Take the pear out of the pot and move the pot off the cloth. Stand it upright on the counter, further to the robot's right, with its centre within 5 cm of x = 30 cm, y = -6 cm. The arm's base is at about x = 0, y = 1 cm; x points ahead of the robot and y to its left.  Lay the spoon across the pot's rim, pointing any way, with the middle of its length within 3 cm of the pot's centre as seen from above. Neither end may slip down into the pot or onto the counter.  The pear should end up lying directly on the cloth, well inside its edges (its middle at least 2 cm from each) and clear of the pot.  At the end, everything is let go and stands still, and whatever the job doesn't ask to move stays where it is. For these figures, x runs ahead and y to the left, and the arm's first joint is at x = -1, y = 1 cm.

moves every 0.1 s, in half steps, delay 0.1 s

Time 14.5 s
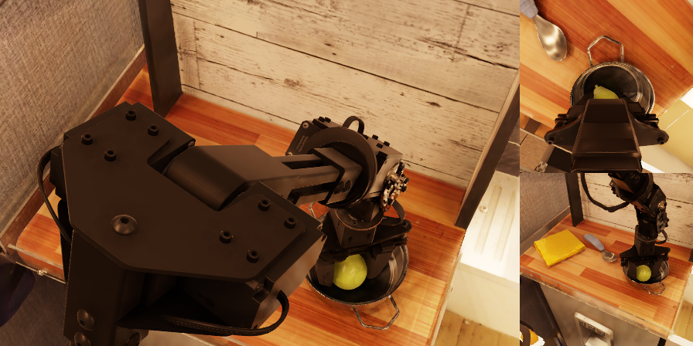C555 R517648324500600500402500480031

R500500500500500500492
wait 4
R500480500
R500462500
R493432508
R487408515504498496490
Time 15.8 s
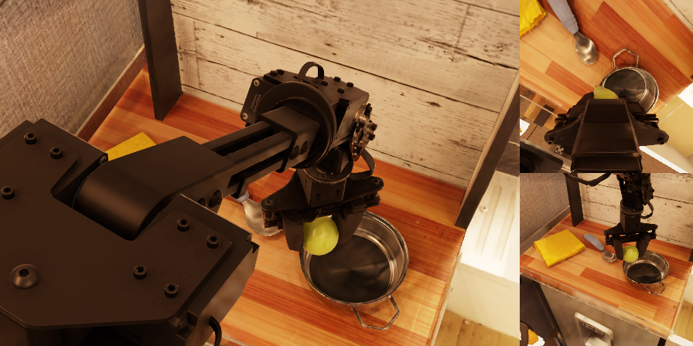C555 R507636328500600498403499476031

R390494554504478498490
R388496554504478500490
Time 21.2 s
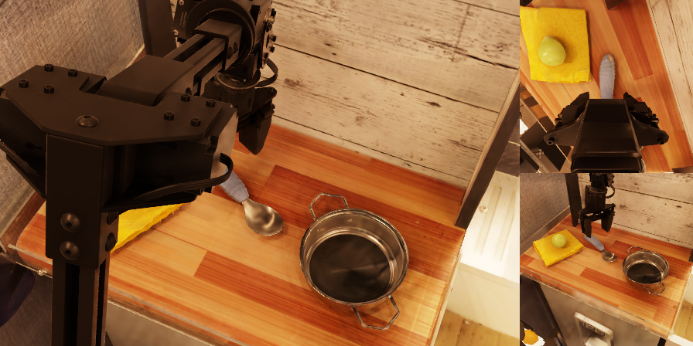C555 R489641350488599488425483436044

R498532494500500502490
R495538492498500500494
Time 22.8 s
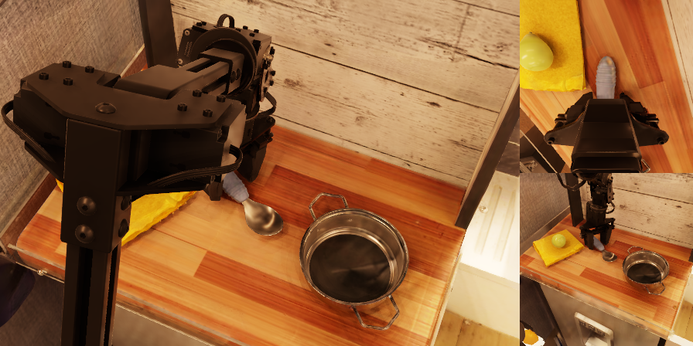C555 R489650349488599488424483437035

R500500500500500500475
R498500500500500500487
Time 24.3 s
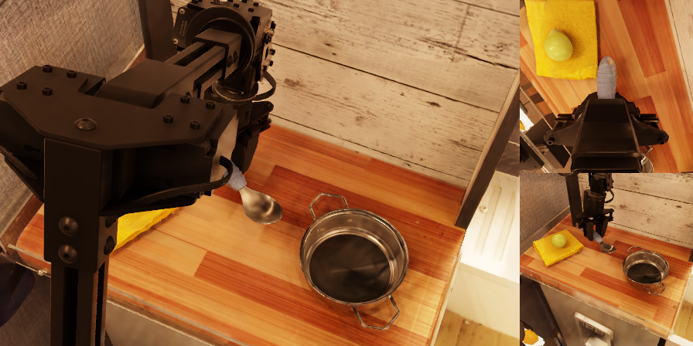C555 R489640347486598486426480436021

R595476439502506498490
R595490431500506498490
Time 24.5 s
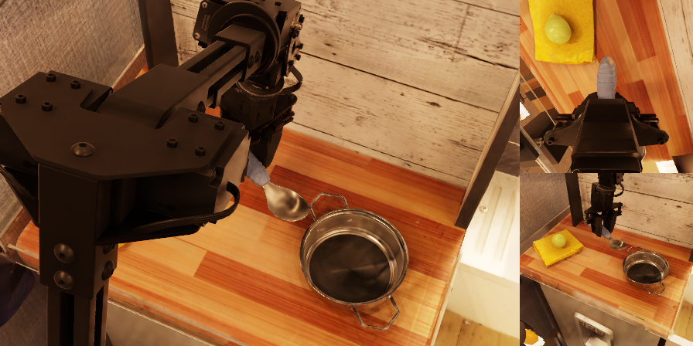C555 R496637343486598488426481435021

R585492438
R578492443
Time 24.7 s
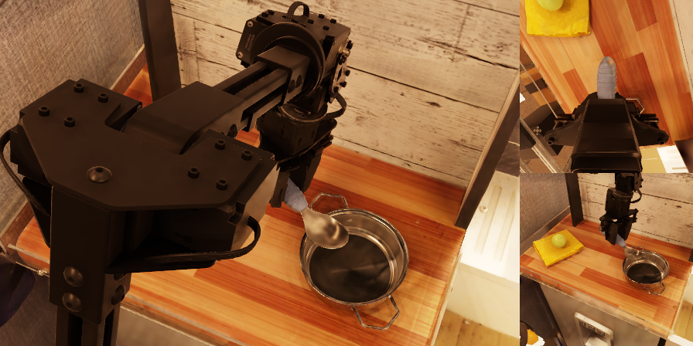C555 R502637338485598486426480435021

R568502453
R559510458
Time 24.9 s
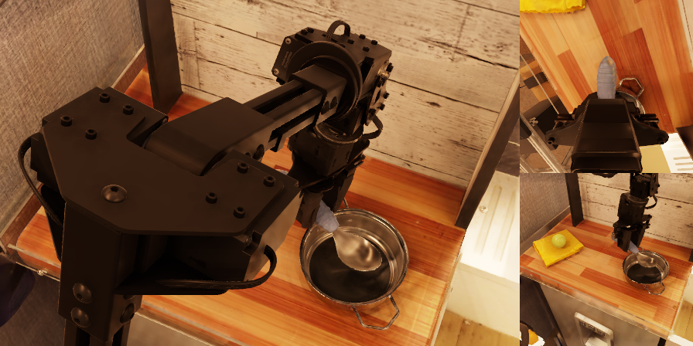C555 R510637331485598486426480436021

R538520473
R521528483
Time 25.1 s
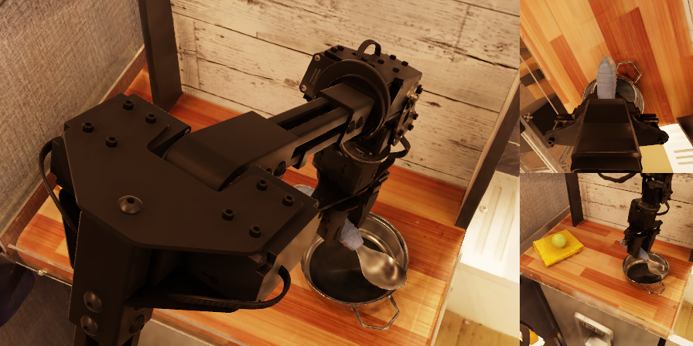C555 R514638328486598488425481436021

R511526491
R507524492
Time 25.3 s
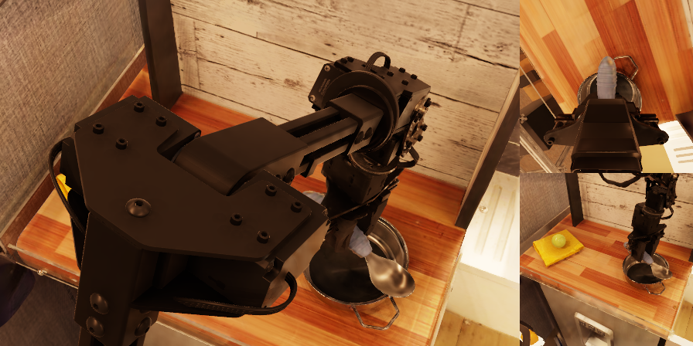C555 R515640328486598489425483437021

R507514492
R507504492
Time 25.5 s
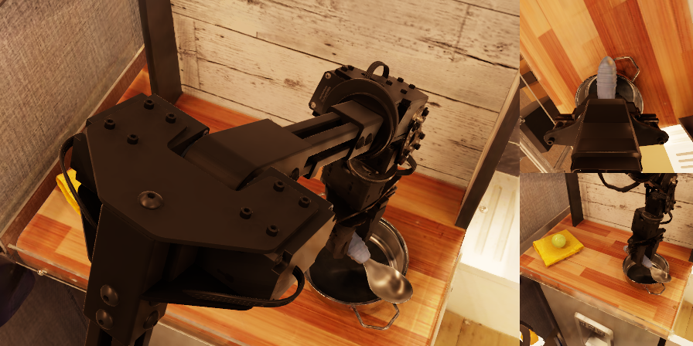C555 R515642328486598489425482437021

R506500494
R506500494
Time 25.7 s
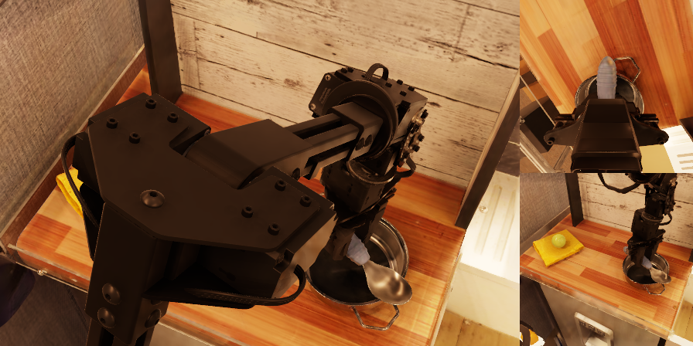C555 R515642328486598489425482437021

R506500494
R506500494
R506500494
R504500498
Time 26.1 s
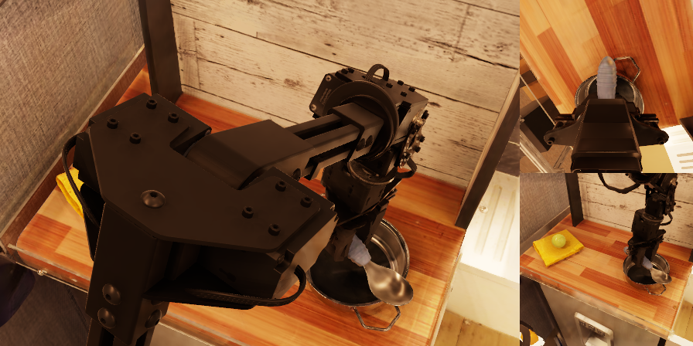C555 R516642327486598488425482437021

hold
hold
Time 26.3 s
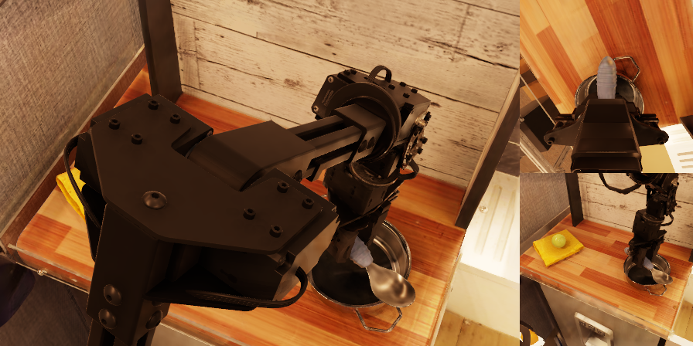C555 R516642327486598488425482437021

hold
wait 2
R500500500500500500516
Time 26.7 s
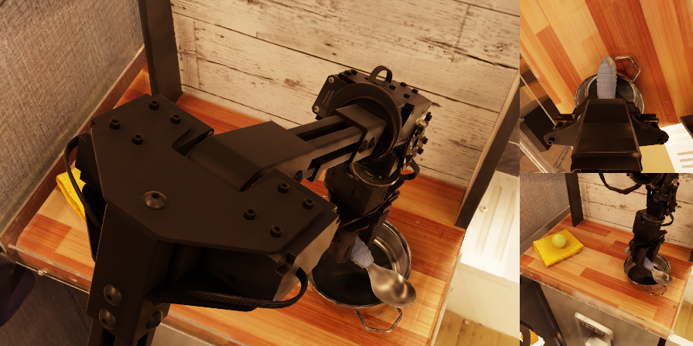C555 R516642327486598488425482437021

R500500500500500500516
R500500500500500500512
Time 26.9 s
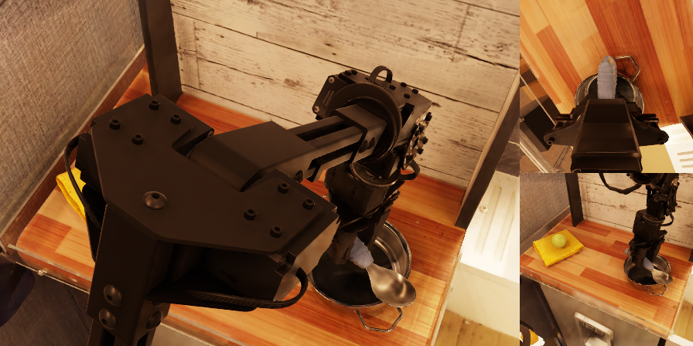C555 R516642327486598488425482437029

hold
hold
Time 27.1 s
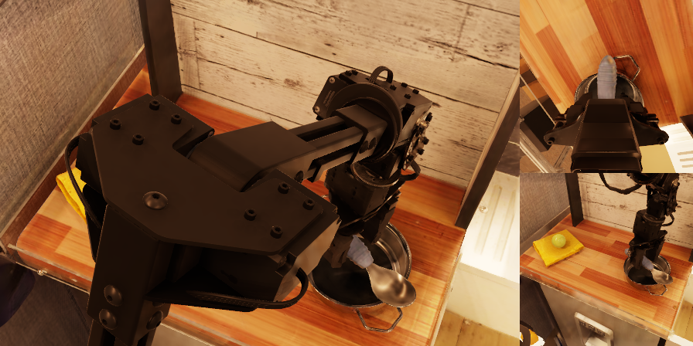C555 R516642327486598488425482437036

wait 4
R500488502
R504474502
R508452507
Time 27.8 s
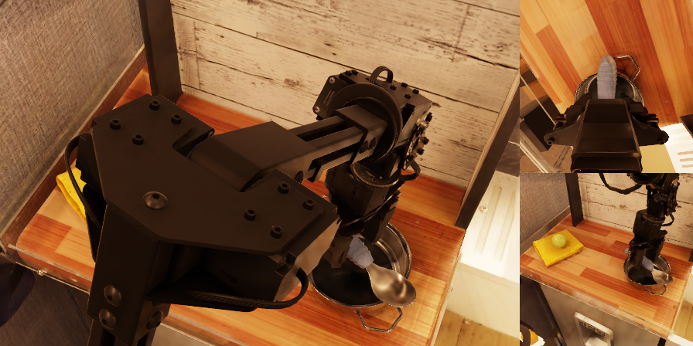C555 R516642327486598488425481437036

R509436511
R505420518504500496500
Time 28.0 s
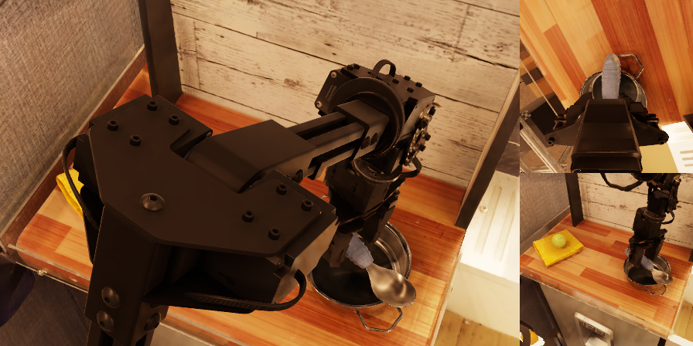C555 R516639326484598485425479437036

R495416518504500496500
R489430517504500496500
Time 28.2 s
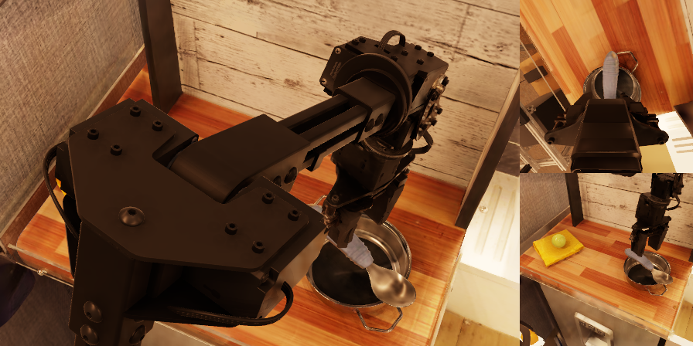C555 R517632327484598486425479437036

R483446517504500496500
R485468513
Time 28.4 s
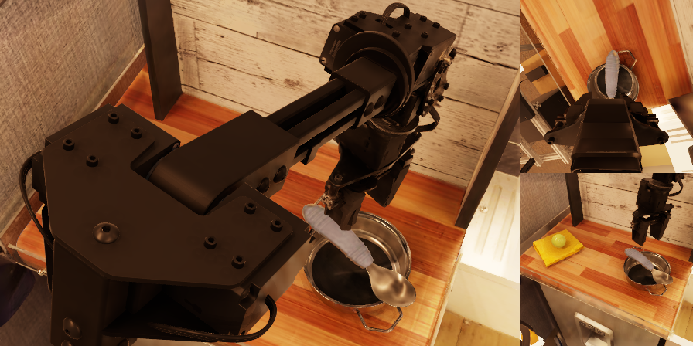C555 R516627328485598486425480437036

R491482511
R495488508
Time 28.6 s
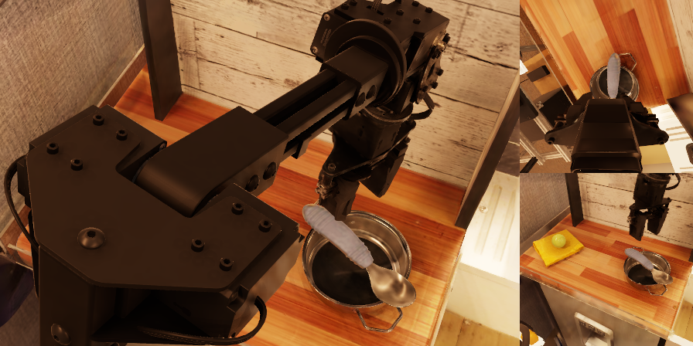C555 R516625328486598486425480437036

R496488506
R496488506
R494490506
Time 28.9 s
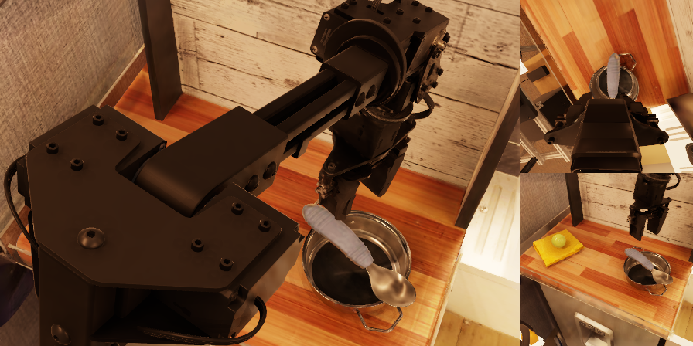C555 R516625328486598486425480437036

R496492506
R498494504
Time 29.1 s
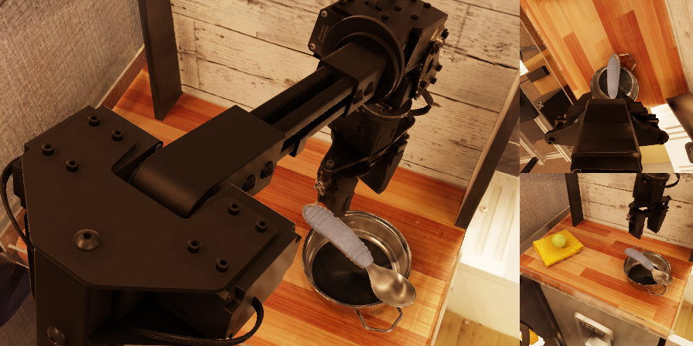C555 R515624329486598487425481437036

hold
hold
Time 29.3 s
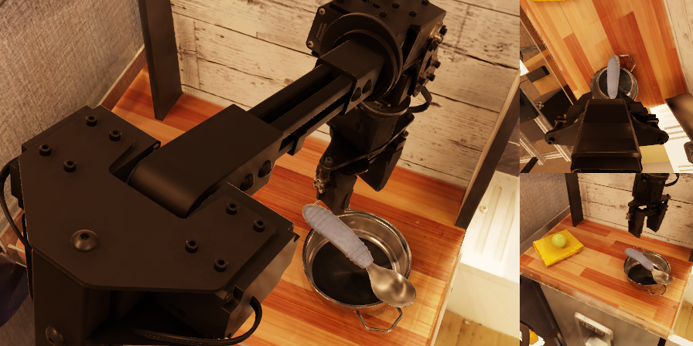C555 R515624329486598487425481437036

hold
hold
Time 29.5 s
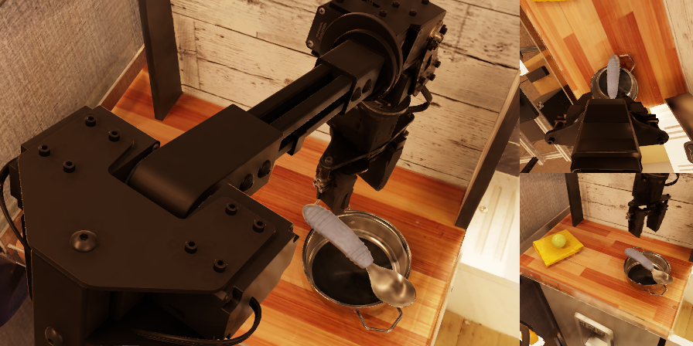C555 R515624329486598487425481437036

hold
hold
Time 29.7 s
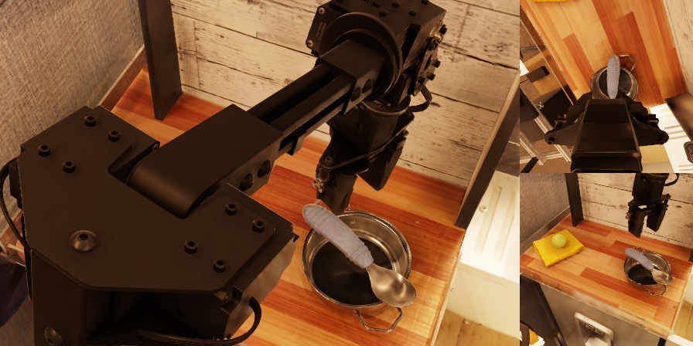C555 R515624329486598487425481437036

hold
hold
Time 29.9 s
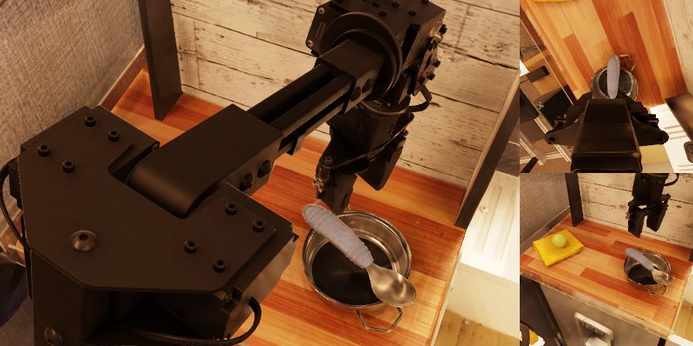C555 R515623329486598487425481437036

hold
hold
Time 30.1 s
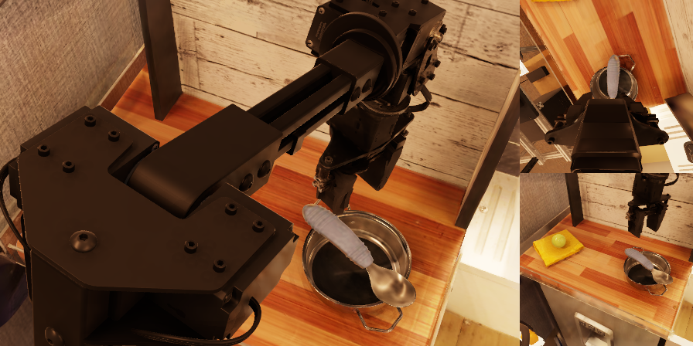C555 R515623329486598487425481437036

hold
hold
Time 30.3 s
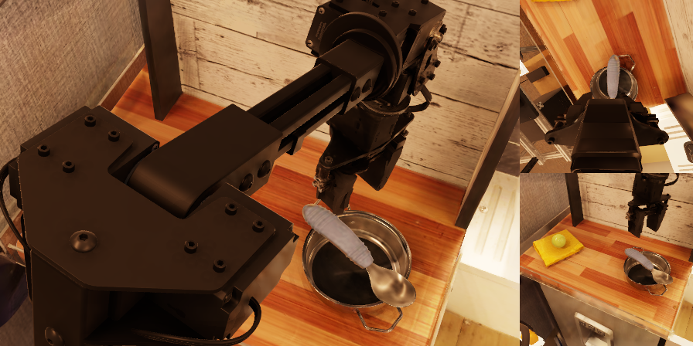C555 R515623329486598487425481437036

hold
hold
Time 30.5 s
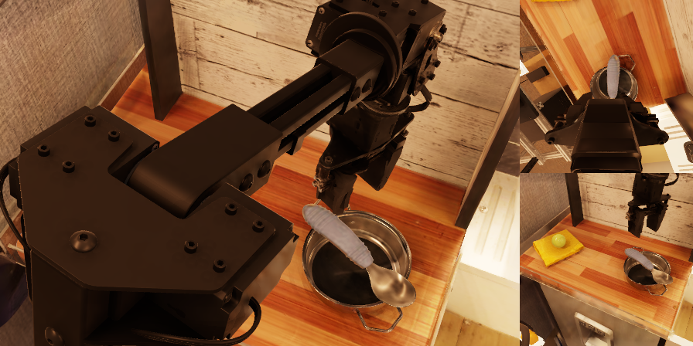C555 R515623329486598487425481437036

done
